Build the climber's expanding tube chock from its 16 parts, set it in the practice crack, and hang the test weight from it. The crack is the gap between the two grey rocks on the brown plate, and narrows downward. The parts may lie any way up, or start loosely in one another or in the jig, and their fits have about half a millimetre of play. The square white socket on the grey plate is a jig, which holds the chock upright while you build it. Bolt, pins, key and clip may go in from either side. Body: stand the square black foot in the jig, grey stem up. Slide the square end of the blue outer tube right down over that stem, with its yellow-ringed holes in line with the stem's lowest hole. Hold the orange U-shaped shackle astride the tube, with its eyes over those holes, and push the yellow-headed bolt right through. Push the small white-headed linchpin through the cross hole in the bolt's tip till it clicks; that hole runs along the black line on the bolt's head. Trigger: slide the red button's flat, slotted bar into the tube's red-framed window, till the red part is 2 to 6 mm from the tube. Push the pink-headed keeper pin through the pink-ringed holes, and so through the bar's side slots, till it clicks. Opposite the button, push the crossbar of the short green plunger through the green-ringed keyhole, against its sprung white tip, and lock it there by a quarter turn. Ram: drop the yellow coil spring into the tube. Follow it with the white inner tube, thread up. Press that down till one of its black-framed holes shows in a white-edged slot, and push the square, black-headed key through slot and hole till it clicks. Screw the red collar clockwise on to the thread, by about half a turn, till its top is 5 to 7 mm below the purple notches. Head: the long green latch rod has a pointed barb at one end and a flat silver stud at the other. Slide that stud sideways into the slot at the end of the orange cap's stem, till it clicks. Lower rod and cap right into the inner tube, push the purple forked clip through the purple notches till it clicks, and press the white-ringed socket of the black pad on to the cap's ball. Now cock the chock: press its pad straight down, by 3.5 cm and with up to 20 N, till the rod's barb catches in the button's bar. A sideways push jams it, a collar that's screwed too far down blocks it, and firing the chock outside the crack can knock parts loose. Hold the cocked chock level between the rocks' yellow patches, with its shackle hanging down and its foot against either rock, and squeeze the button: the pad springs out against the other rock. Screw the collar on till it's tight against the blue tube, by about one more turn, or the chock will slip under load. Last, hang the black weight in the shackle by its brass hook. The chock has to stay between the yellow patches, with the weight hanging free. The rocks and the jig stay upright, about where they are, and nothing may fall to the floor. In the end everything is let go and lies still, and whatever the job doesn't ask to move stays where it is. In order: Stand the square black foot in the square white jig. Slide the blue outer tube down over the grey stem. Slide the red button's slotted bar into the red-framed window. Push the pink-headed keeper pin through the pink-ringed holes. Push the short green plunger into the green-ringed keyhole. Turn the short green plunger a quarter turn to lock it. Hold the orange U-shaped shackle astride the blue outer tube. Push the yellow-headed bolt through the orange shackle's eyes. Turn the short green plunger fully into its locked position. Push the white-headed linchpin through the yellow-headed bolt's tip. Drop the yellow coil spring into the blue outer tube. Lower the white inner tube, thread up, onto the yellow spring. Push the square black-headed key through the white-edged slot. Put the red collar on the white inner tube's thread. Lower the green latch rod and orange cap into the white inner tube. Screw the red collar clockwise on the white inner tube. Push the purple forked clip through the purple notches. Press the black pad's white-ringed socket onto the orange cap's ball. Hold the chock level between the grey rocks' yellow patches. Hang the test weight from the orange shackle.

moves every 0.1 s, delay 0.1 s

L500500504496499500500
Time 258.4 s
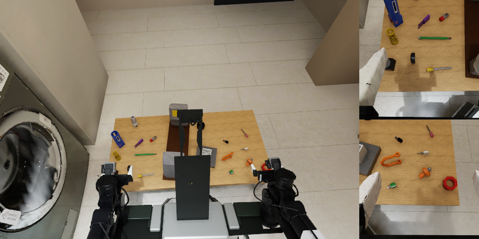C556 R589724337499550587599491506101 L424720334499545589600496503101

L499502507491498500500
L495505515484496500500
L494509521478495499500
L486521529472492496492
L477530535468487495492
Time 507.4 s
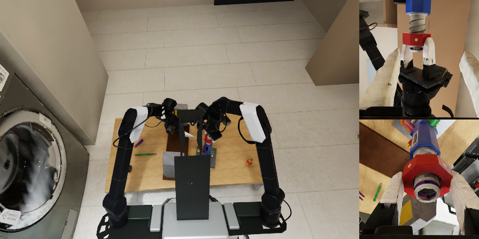C556 R531732376499600501552501415050 L510729385584550479522504597069

hold
R499500500500500500514 L494505503501499503500
R500500500500500500510 L488511506502498506500
R500500500500500500508 L476519510503496510500
L467526511504494514500
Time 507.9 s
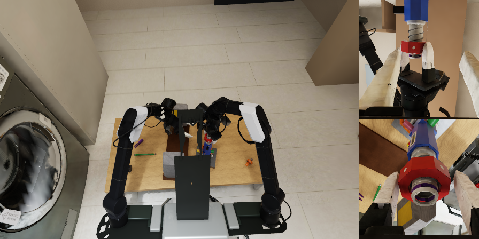C556 R531733376500600500553500415059 L508732387581555482520503598069

R501493501 L455531512504493518500
R501489501 L448532512506492520500
R500483501 L442534510505492521487
R499478501 L441533506504493521487
R498481501 L441535504503494521483
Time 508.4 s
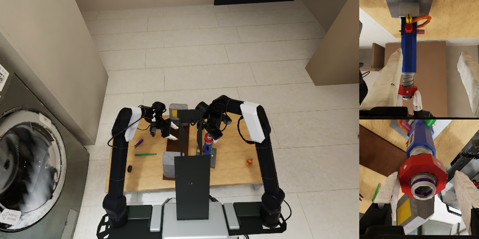C556 R532729375501600499552499415059 L484749392559580496507500600061

R498485501 L442535501502495520489
R498492501 L443536496501495519484
R498497501 L443537493501495519489
L442535488499496519485
L442533486498497518490
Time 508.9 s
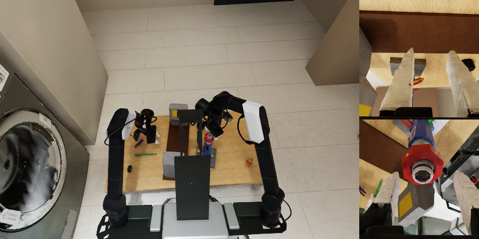C556 R532724375500600500552500415059 L456766391527596504500496600036

L447528484498497517489
L451524482498497515494
L462519484498498512500
L469517486498498510500
L484516491498499505500
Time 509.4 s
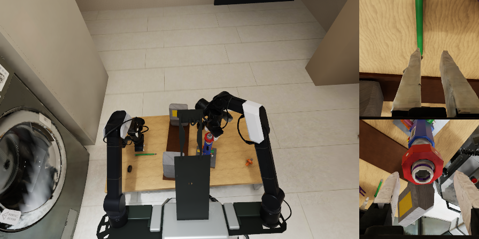C556 R532724375500600500552500415059 L433778384501600502496498600024

L493515495
L498509499
L498503499
hold
hold
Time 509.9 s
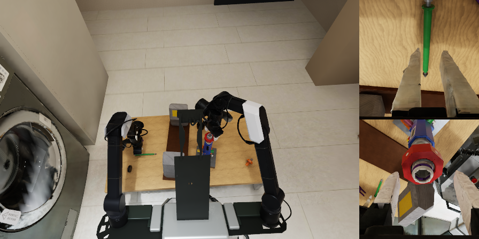C556 R532724375500600500552500415059 L430783382498600500495500600024

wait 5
L501509499
L502517497500501499500
L502524495
L501528493
L501522496
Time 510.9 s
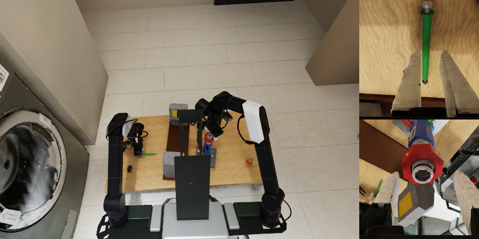C556 R532724375500600500552500415059 L430789382499600501496498600024

L500516497
L500508499
L500503500
L501501500500500500477
L501500501500500500477
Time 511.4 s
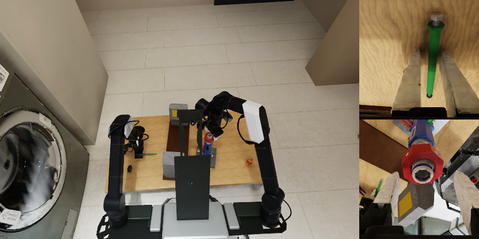C556 R532724375500600500552500415059 L430794381499600500496500600017

L501500501500500500490
L501501500500500500492
L501501501500500500492
L501500500500500500492
L501490501
L500480500
L500475502
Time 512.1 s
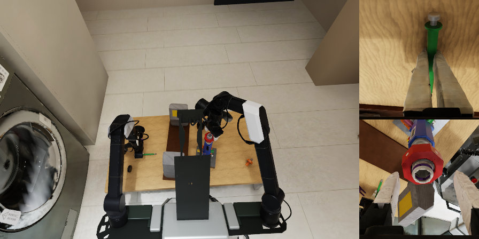C556 R532724375500600500552500415059 L430793381499600500496500600009

L500477502
L500488499
L500496498
L500500498
L500500498
